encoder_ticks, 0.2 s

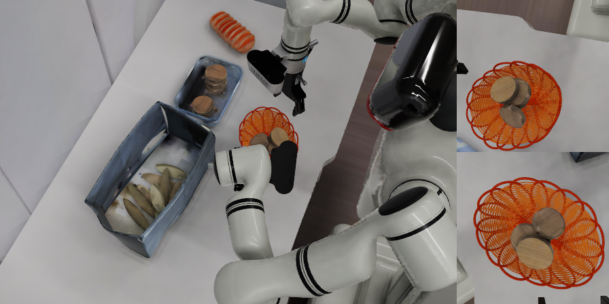R joints 33 112 -95 -96 -150 -116 154, 294 -207 102, 0 0 -100, 86 -51 0, 61. L joints -41 -102 127 90 124 64 -73, 319 -1 94, 13 -45 -88, -24 85 -47, 25. Camera 98 595 1227, 20 -47 -86, -92 -39 0
2425,3318,972,960,346,734,3796,61,1578,891,3497,3073,3460,2775,1214,25

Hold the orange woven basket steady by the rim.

2451,3334,993,990,340,723,3859,61,1590,881,3510,3090,3483,2773,1191,24
